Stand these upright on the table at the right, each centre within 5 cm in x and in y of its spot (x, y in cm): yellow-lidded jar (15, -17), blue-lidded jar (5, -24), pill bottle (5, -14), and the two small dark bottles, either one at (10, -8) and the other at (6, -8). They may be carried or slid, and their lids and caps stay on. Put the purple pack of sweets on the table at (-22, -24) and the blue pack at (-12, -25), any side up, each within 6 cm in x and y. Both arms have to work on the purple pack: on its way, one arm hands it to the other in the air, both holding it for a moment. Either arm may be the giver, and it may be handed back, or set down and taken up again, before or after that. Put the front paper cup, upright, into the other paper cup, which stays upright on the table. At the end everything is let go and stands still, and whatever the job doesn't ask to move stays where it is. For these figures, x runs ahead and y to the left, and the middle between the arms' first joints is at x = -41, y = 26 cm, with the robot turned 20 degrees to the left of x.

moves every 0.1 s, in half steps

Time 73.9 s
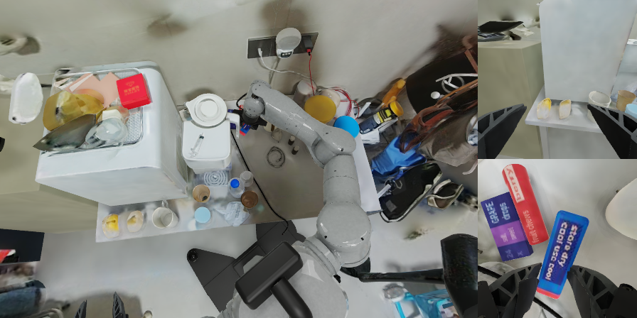C570 R510747381488599506593513465035e577677326 L405694222475525594597501525079e494709156

hold
hold
R497478505506500505490
R496458509511502510490
R496434516517502515490
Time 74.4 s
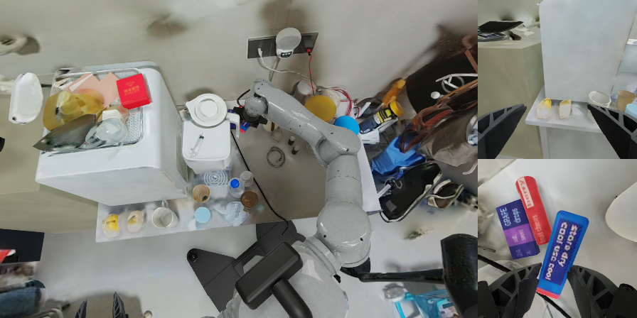C570 R509741383483598512592520465035e581675326 L405694222475525594597501525079e494709156

R494418517521502520490
R501420507517500520490
R505432494513496518490
R513454473504490518490
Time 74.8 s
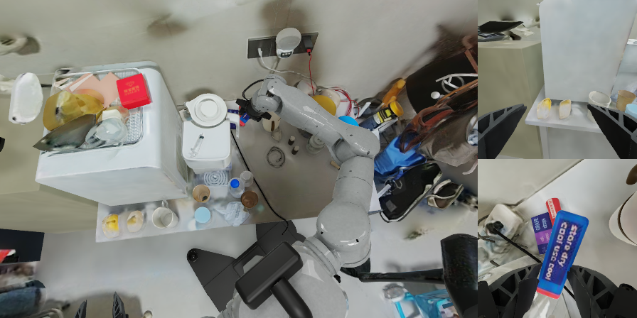C570 R509726383469593521588536469035e593671323 L405694222475525594597501525079e494709156

R520468456496484516490
R531488437488478514490
R534498423484474514490
R545508420484480510490
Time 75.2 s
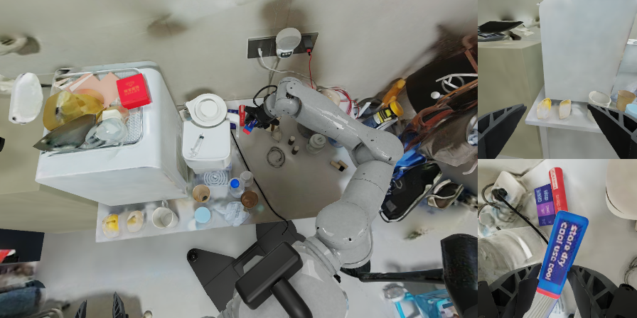C570 R514723369456589507587545480035e605665318 L405694222475525594597501525079e494709156

R548510421486486506490
R555512431492502498490e558458460
R557512439498518490490e556446456
R555512445499520488490
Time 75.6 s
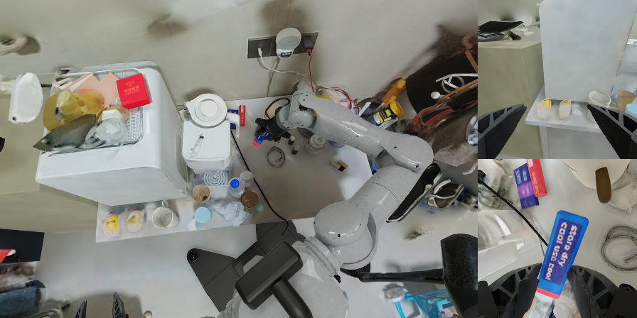C570 R524724357457590506586543474035e617656310 L405694222475525594597501525079e494709156

R553512453499518488490
R551510461498518490490
R544504466497518492490
R546498471497514496490
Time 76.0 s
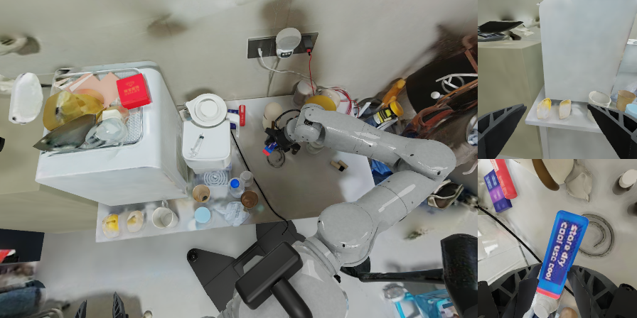C570 R535728349465593510586536463035e623649302 L405694222475525594597501525079e494709156

R549498473499508497490
R564506470499506497490
R577514463497502496490
R601524455494500495490
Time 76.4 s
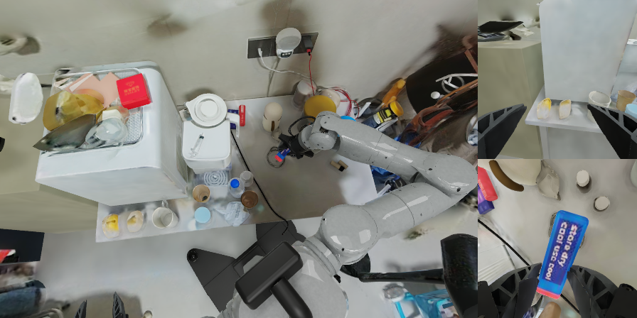C570 R549729342467594510585534460035e630645290 L405694222475525594597501525079e494709156

R617530449494498495490
R625532451494500495490e520446416
R624532453492502494490e510444427
R627532461492506489490
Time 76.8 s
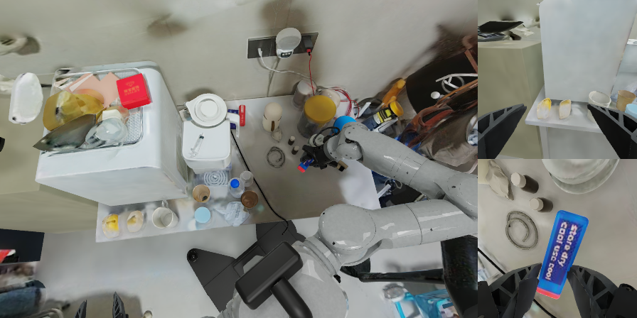C570 R573735333470595506587530460035e634637274 L405694222475525594597501525079e494709156

R623532470494510490490
R614530479493512492490
R611530484493516492490e493470483
R608528489496516491490e492470494
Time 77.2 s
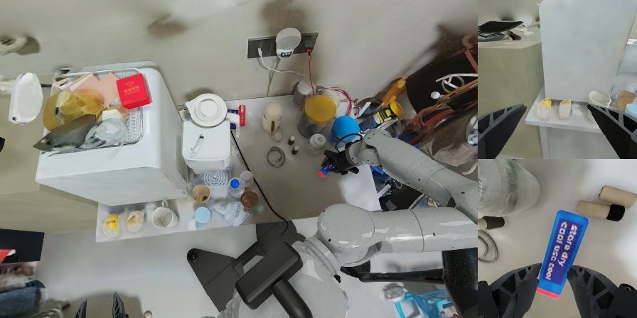C570 R595741329475597505584524451035e633632268 L405694222475525594597501525079e494709156

R613530485495516488490
R611530489495516488490
R608530489494516490490
R597530490496514491490e496492518
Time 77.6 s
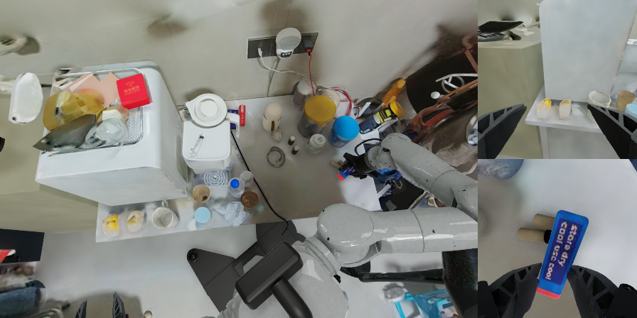C570 R616746328482598504579517442035e633630268 L405694222475525594597501525079e494709156

R583532490496512491490e495494524
R552536490496506494490
R522538496
R505532498
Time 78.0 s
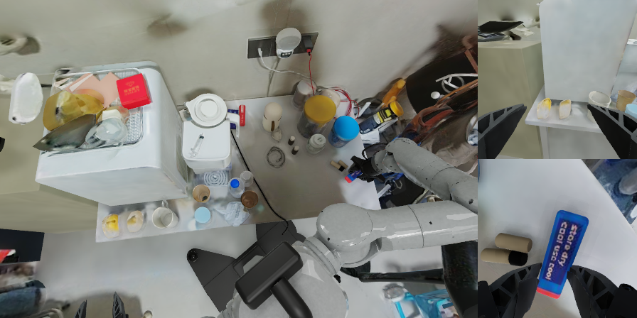C570 R625753326485599503577514438035e633631272 L405694222475525594597501525079e494709156

R503526499
R500514500498502499516
R500504500498502499516
R502500501500500500514
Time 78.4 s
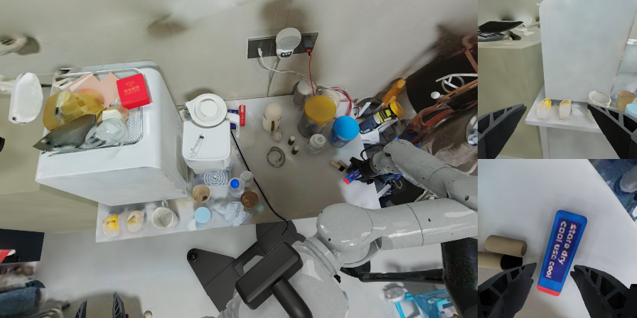C570 R625756326485599503577513438049e633632273 L405694222475525594597501525079e494709156

hold
hold
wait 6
R499482502
R499462502
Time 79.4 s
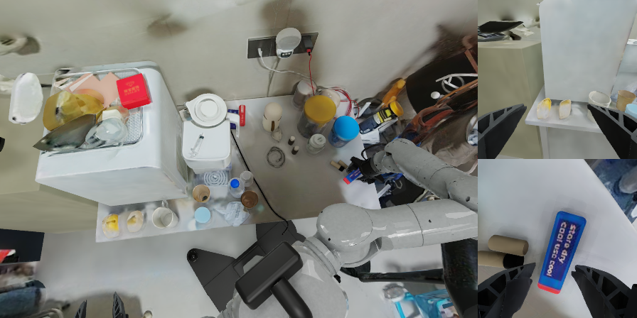C570 R625753326485599503577513438050e633632272 L405694222475525594597501525079e494709156

R470452510504500502500
R443450516
R403462528506498505489
R381474537510498507489
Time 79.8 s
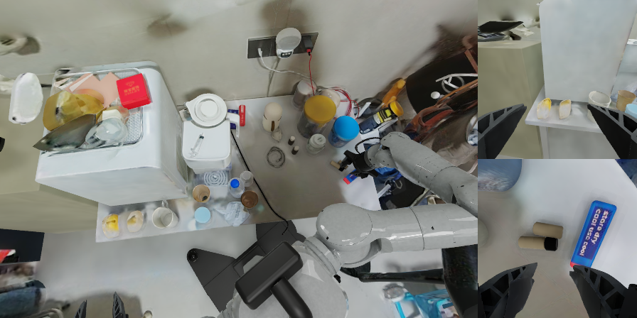C570 R612745331483598506576517438043e632628270 L405694222475525594597501525079e494709156

R366478536509496509487e495496529
R366478536507496508492e495502538
R368482530504496504490
R367480534506496505493
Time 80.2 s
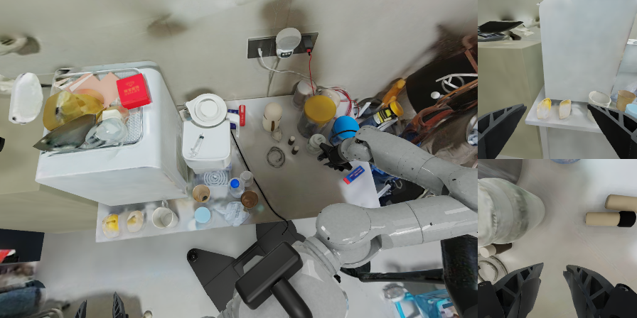C570 R586741338479597511576523440029e631631278 L405694222475525594597501525079e494709156

R362478534506496505490
R364478535505496503493
R361476536504496502491
R363476537503496504494
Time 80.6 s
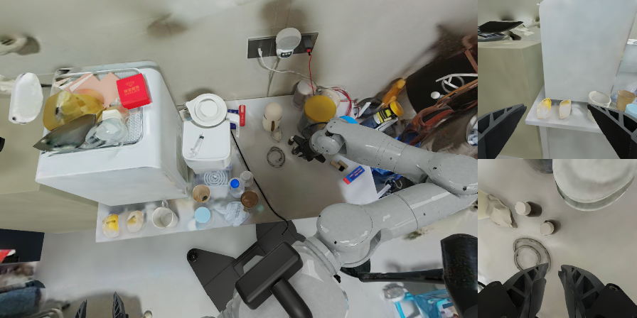C570 R560738345479597514577525441018e628641291 L405694222475525594597501525079e494709156

R364474548504496504492
R373476557503496504495
R381476568504496502495
R387478578
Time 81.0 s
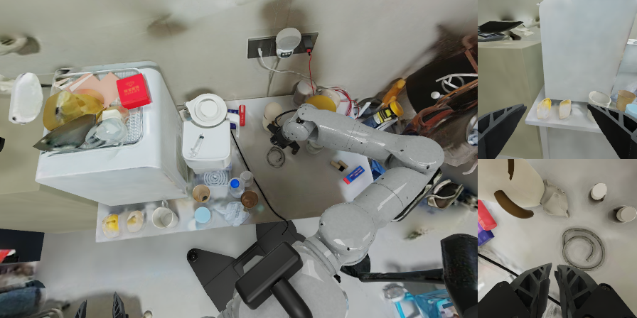C570 R536734358478597515578526443009e616654309 L405694222475525594597501525079e494709156

R393478588501498498500
R399478595
R402482596503498499500e391554562
R408486595e385554550
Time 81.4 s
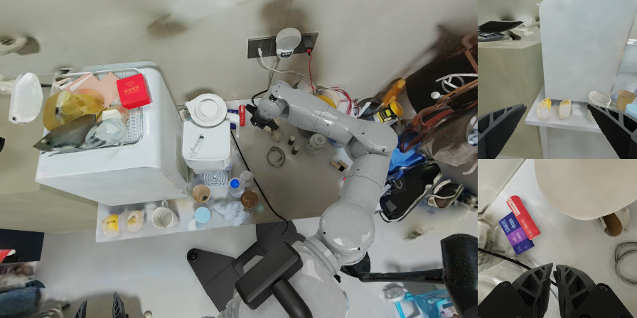C570 R516730377481597516580525445007e596662324 L405694222475525594597501525079e494709156

R416510579503496504500
R427520575508494502500
R439532568513490504493
R444544562517488506493
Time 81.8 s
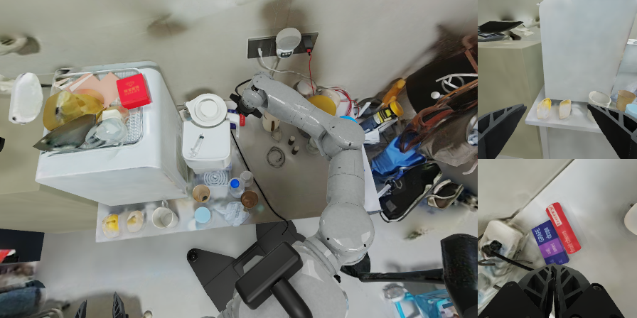C570 R502734393476594523582532453000e579668329 L405694222475525594597501525079e494709156

R460562554519486507500e454542497
R462570548519484507500e462546492
R470564532514488507500
R477548524511492505500
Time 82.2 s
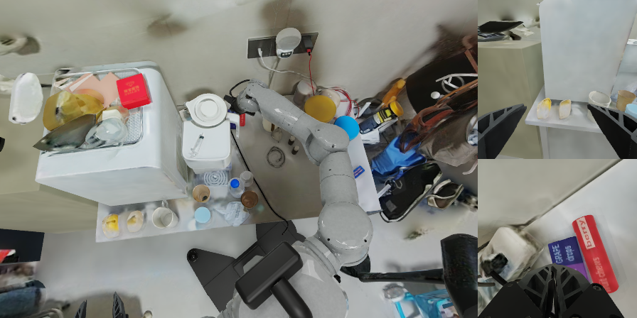C570 R494745403468589533584542467000e571675328 L405694222475525594597501525079e494709156

R492528512505496503500
R500512500
R501504498
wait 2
R499508511507494495500
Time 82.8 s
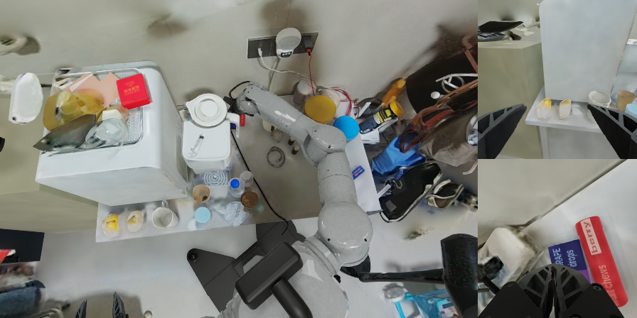C570 R494748404468588535585543469000e569676328 L405694222475525594597501525079e494709156

R499510524513490488500
R495512536519484485500
R495514547525480481500
R497522537519486485500
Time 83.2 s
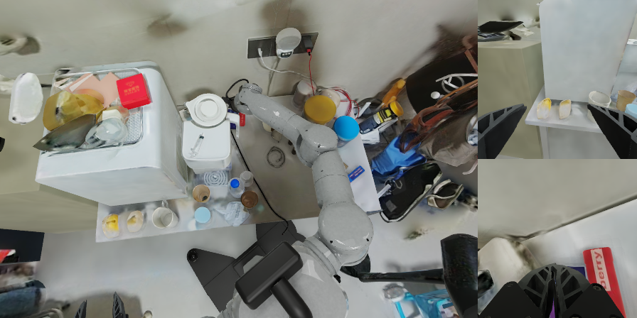C570 R494751412473586544592536485000e563676328 L405694222475525594597501525079e494709156

R496526522512492490500
R498524513504496496500
R498522504
R496510489494498508500
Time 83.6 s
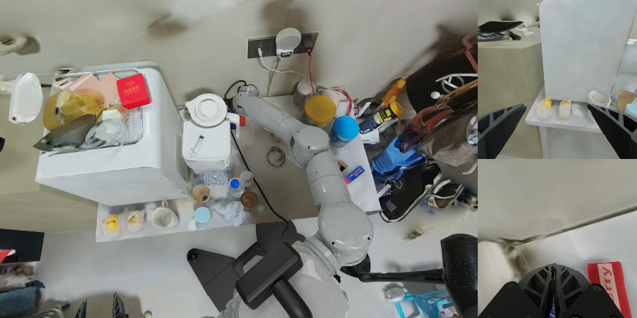C570 R493755414473585545593535489000e558677327 L405694222475525594597501525079e494709156

R491506473487496513500
R490502462472502520500
R487500451461508525500
R495498453459520520500
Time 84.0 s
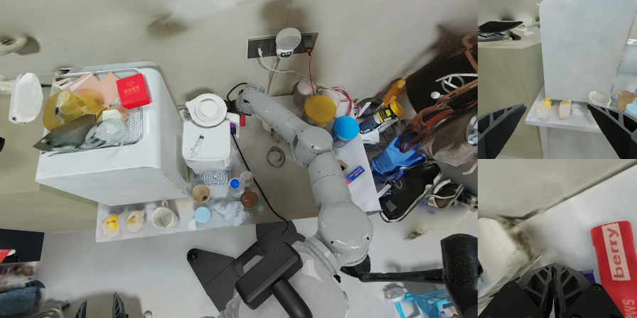C570 R490756405462588527587544477000e561677327 L405694222475525594597501525079e494709156

R502500452457528514500
R503500450457532510500
R508500448458532504500e497520492
R514500449461528498500e496520491
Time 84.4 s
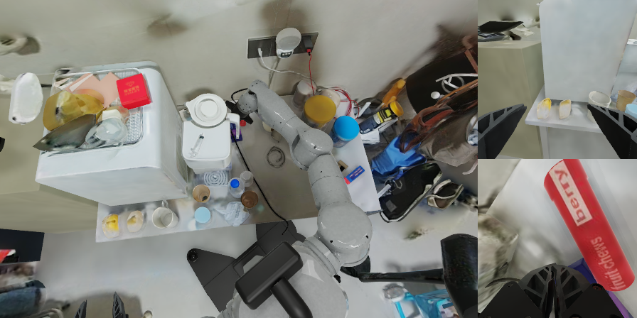C570 R493756394463592508577535446000e561679326 L405694222475525594597501525079e494709156

R517500448464526495500
R517500462474520494500
R515498474484514492500
R507486486491508496500
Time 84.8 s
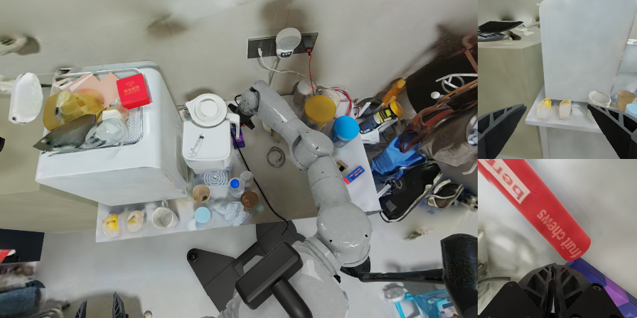C570 R496756387468595497570521431000e561681326 L405694222475525594597501525079e494709156

R495472493
R484474487488516501500e491508496
R478478478478534500500e479510494
R472490470474534503500
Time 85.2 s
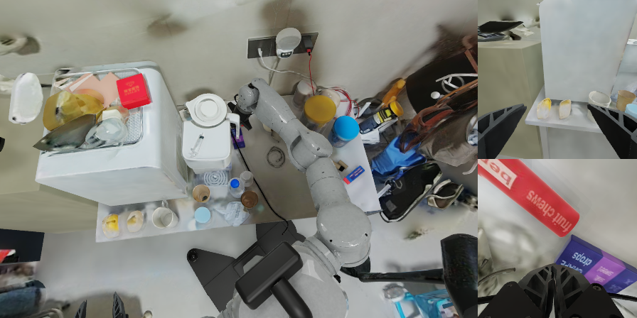C570 R494752384468594492558513420000e560682325 L405694222475525594597501525079e494709156

R480496477479528503500
R488498487488516501500
R496498496
hold
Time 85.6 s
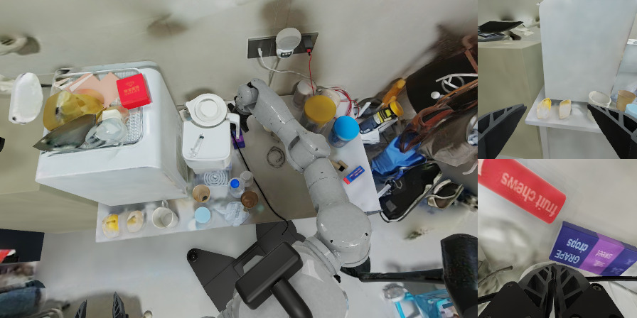C570 R492751382467594489550507414000e558682325 L405694222475525594597501525079e494709156

hold
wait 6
R497504496
R495508493
R495516493
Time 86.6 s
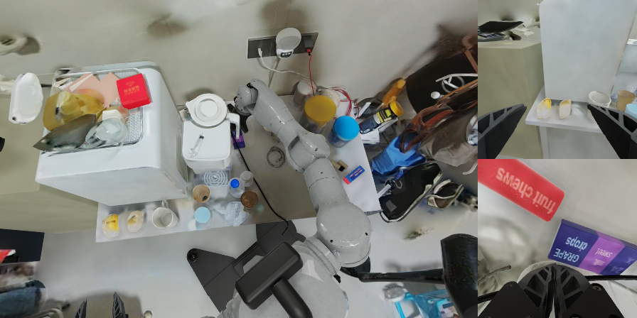C570 R491752381467593488550507413000e558682325 L405694222475525594597501525079e494709156

R496522496
R499522497
R501520498
R513512500504490493500
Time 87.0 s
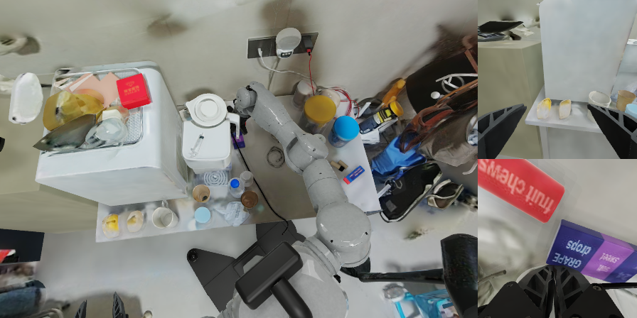C570 R491755381467594488551507414000e557683324 L405694222475525594597501525079e494709156

R526508502506482487500
R537502507511472483500
R545502509513466478500
R549500509516462477500
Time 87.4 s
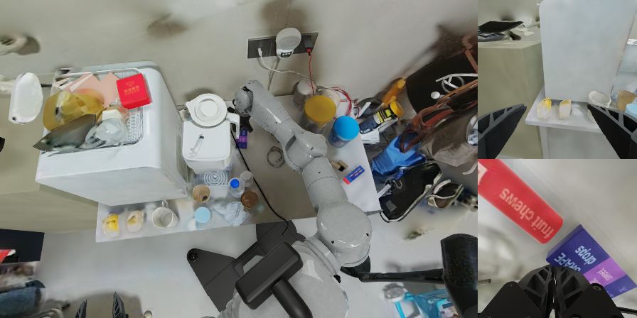C570 R499756381482598490569505427000e556681325 L405694222475525594597501525079e494709156

R551500510517460479500
R543500508514466485500
R533502505511474487500
R520494501506482492500
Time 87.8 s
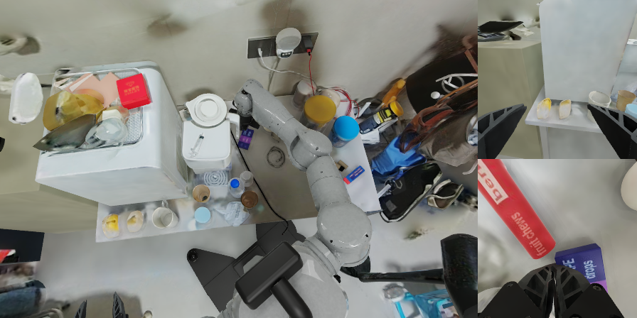C570 R506755383493600496583504445000e560680326 L405694222475525594597501525079e494709156

R507482499502488496500
R506474496503486499514
R507468495502484501510
R518480487502484501533e543482508
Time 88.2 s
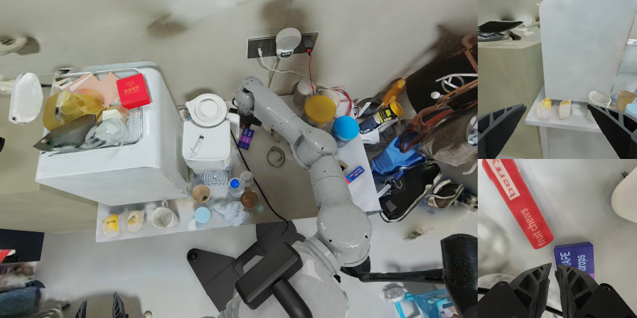C570 R507750381493600496588504453016e564679327 L405694222475525594597501525079e494709156

R522490482504484500526e551484505
R530494484506482496540
R522496478503482499528
R520500479500486500529
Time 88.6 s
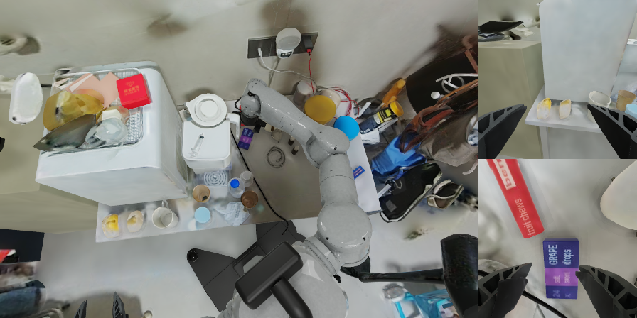C570 R511748378494600498593505464064e573677327 L405694222475525594597501525079e494709156

R517500484501490498517
R511502492501494498508e517488502
R506502496e510488503
R505500503
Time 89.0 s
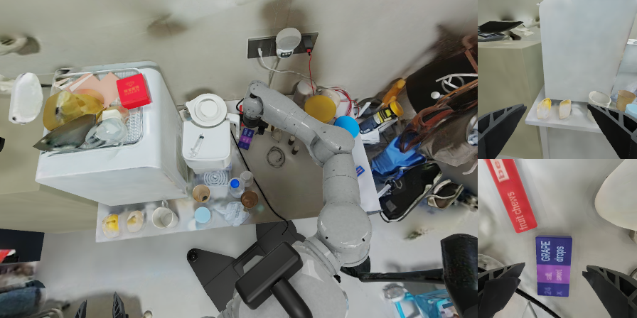C570 R513748376494600498594505467076e575676327 L405694222475525594597501525079e494709156

hold
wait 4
R498512499500500500495
R498524499500500500495
R499536497500500500494
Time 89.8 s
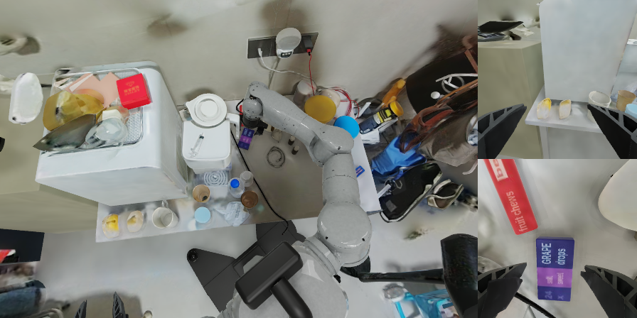C570 R512751377494600499594506467071e575676327 L405694222475525594597501525079e494709156

R499540497
R499534497
R501528498
R501516498499500497460
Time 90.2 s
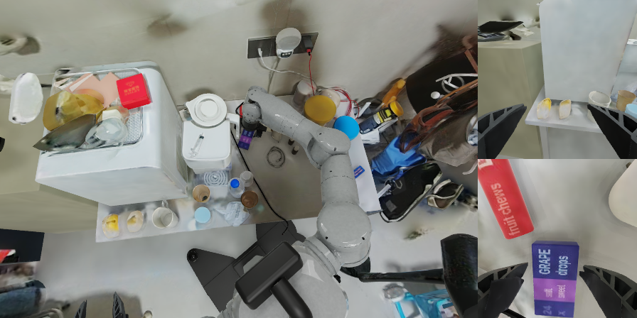C570 R512756377494600498594505467062e574678326 L405694222475525594597501525079e494709156

R502508496499500497460
R501502498500500500460
R503502499500500500460
R503502499500500500460
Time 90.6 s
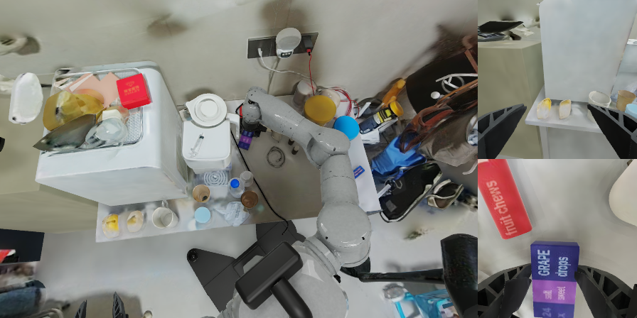C570 R512757376494600498594505467052e573678326 L405694222475525594597501525079e494709156

R500502500500500500460
R500486500
R500472500
R499454502
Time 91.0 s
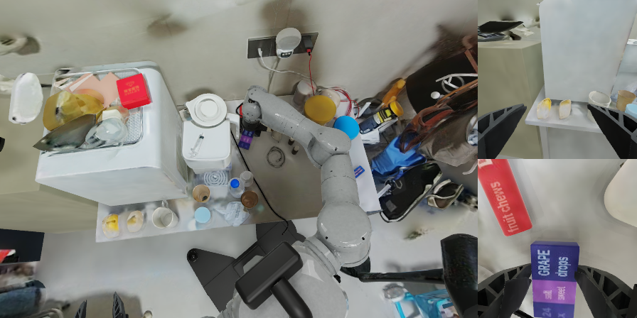C570 R513754376495600498594504467052e574677327 L405694222475525594597501525079e494709156

R498448504
R497466505
R496486503e502486505
R498496499e503488504
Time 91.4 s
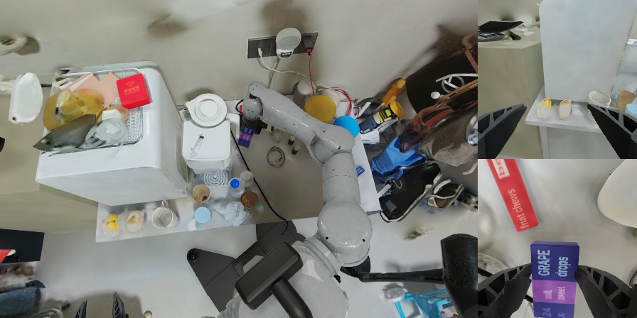C570 R512749376494600498594505467052e575675327 L405694222475525594597501525079e494709156

R501496503
R499496502
R499496502
hold
hold
